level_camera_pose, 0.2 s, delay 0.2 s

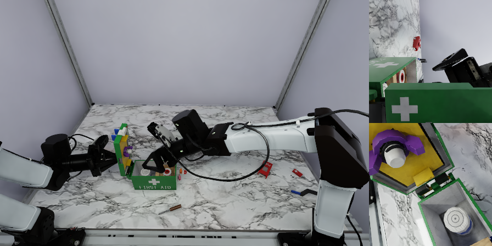R -96 482 381, -83 56 8, 35 41 84, 95. L -223 504 402, 97 9 23, 10 -99 -3, 5. Camera 643, 1 65 76, 100 -1 0
R476620345417556508535541584095 L444626350597509523510401497005

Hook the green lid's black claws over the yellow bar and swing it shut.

L444620350597509523510401496000
